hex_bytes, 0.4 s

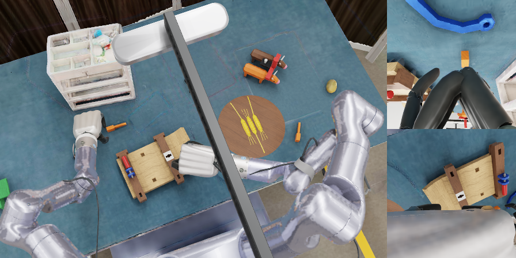R -19 1112 325, -26 95 17, -97 -25 -9, 33, tips -14 96 115, -32 119 142, -31 74 86, -43 74 67, -58 71 57. L -275 1219 448, 53 84 10, -24 4 97, 33, tips 21 94 119, 44 118 142, 34 77 77, 47 83 63, 62 81 51. Camera 1262, 0 94 35, 100 0 0

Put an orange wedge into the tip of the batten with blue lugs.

8068017FE800800800AB180080080080080080080080080080080080080080080085587D81C7627507869D9800800800800800800800800800800800800800800800
